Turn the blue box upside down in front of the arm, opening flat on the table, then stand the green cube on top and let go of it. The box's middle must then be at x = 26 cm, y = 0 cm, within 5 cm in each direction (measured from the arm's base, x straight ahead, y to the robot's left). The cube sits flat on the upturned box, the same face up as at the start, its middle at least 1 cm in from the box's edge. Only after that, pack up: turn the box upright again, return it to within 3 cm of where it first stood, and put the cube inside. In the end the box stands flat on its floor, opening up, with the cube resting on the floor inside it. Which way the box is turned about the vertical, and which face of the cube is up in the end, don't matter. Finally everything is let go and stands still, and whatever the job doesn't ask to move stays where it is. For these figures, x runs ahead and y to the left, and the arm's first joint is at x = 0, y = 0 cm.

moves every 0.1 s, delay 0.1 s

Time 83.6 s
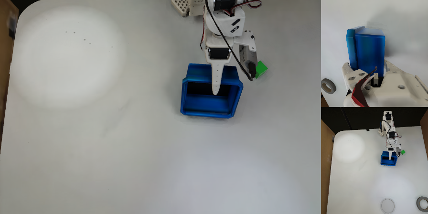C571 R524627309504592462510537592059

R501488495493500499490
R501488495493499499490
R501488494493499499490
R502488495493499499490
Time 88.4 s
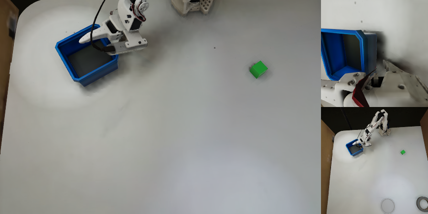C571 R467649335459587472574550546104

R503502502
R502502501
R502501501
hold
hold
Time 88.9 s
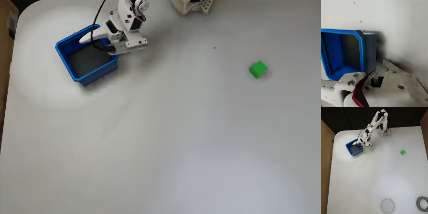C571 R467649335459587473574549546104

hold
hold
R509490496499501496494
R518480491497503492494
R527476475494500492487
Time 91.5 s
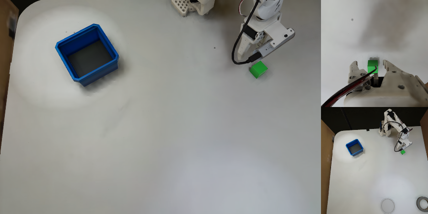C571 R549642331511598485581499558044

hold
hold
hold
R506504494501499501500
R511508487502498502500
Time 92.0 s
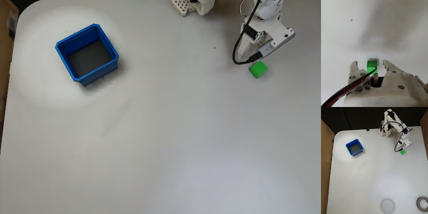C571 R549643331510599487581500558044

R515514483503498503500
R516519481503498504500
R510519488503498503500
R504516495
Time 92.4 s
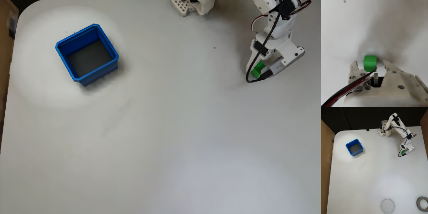C571 R554648326506599491581501558044

R501508498500499500460
R501502499500499500460
R501500499500499500468
R500501500500499500477
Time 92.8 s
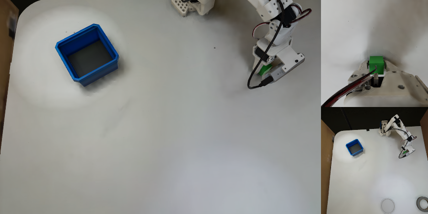C571 R555650324506599491581501558023

R500501500500499500477
R500501500500499501477
R499489501499499499490
R497478504497499498490
R497472503496500496490
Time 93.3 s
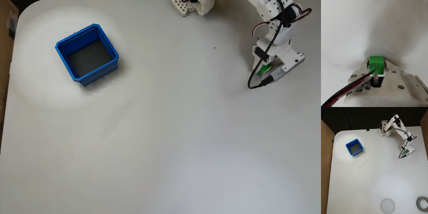C571 R555649325506599491581501559023

R498472502495500495490
R499483501496500497490
R500493500
hold
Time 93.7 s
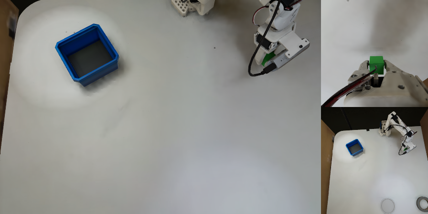C571 R554641326510599487581500559023

R500498500
R500498500
R500498500
R500498500
hold
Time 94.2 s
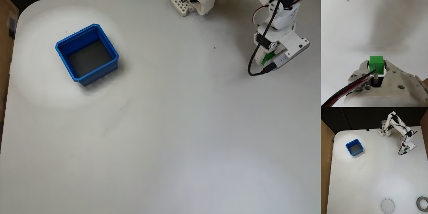C571 R554641326510598486581500559023

hold
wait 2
R490496490500506500490
R480492480500513501490
R467486470500522500490
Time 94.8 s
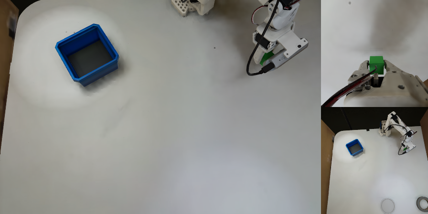C571 R552640325509599487583500556023

R457483465500526500490
R449488467500528500490
R445492471499529500490
R442496478499528500490
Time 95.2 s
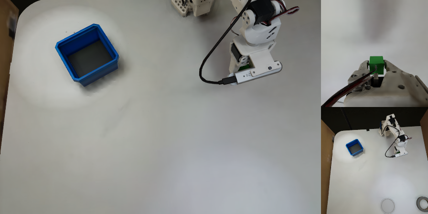C571 R533634311503599484598500520023

R439498482499528500490
R438500490499528500490
R437500495499528500490
R437500502499527500490
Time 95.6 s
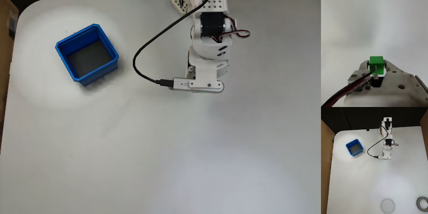C571 R510633306497598482598500483023

R437501507499526500490
R438501514499527500490
R440501518499526501490
R442501525499526501490
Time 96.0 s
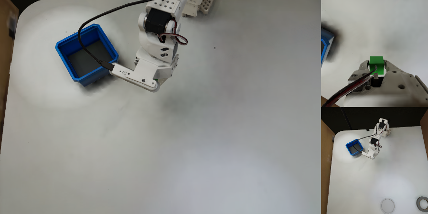C571 R486632310490598482586500450023

R444502529499525501490
R449503533499524501490
R453504536500524500490
R459507536501522499490
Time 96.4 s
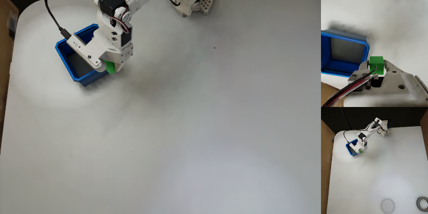C571 R467633322484598485566500425023

R464511535501519499490
R478524524503512496490
R489533513504506494490
R495534505504503494490
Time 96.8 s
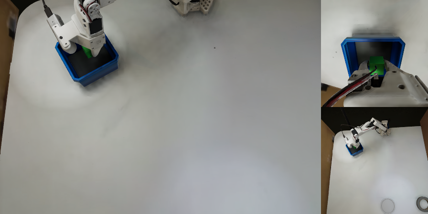C571 R458640331486599492552500414023

R497531503504502494490
R498521502502501497490
R498513502
R498506502
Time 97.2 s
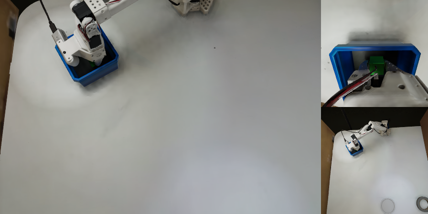C571 R457649331491599495551500414023

R499503502
R498502503
R498502503
R499502502
R498502502
R499502503
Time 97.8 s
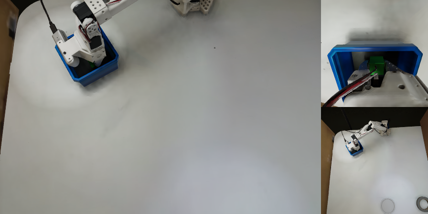C571 R457649331490599495551500414023

R499501502
hold
hold
R500501500500500500518
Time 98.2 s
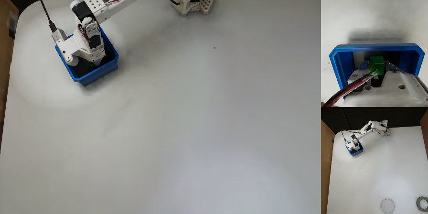C571 R456649331490599494551500414023

R500501500500500500518
R501500500500500499515
hold
hold
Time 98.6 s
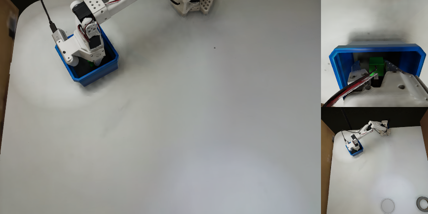C571 R457650332490599495550500414040

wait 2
R501493499499499501500
R502486497499499502500
R504472499498499504500
R505460500496499506500
R511456500494497508500
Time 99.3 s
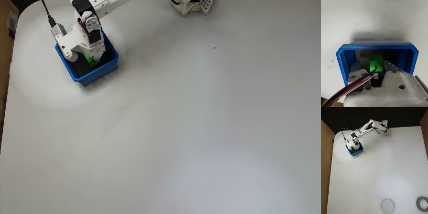C571 R457644332488599494550500414040

R516458500493496510500
R529466497490491513500
R539472495487487516500
R539480497489488513500
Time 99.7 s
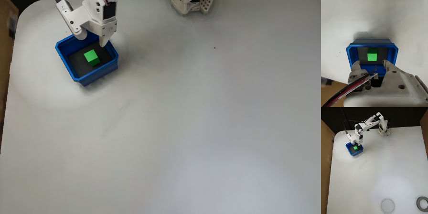C571 R467630333476595482557499418040

R532482499490489512500
R517489499494494507500
R505494498497497503500
R502498498
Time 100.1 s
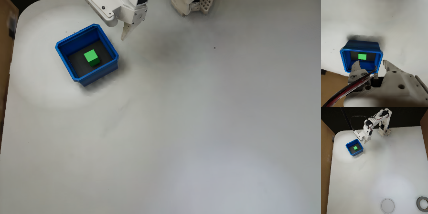C571 R475626334469591472563498423040

R502498498
R501498498
R501498498
R501498498
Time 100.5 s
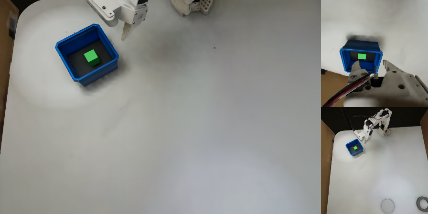C571 R475626333469591472564498423040

R501499499
hold
hold
hold
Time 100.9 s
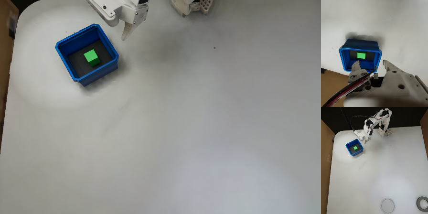C571 R475625333469590471564498423040

hold
hold
hold
hold
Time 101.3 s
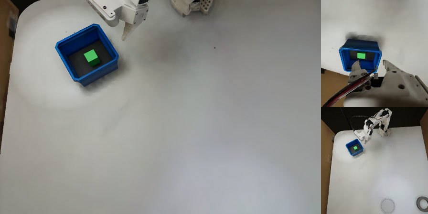C571 R475625333469591471564498423040

hold
hold
hold
hold
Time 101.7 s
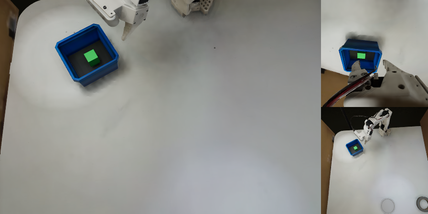C571 R475625333469591471564498423040

hold
hold
hold
hold
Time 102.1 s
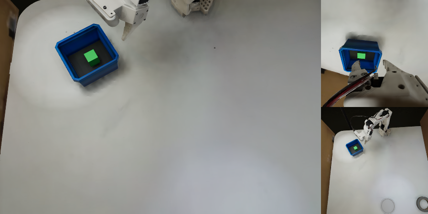C571 R475626333469591471564498423040

done
